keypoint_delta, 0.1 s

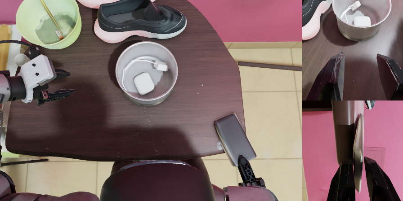R 265 734 -31, -26 17 95, -5 -99 16, 14. L -194 549 151, 68 67 29, 40 -2 -92, 39. Camera 743, 0 98 19, 100 0 0

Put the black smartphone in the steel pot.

R500495501499481504500509498 L500500500498500504502500496
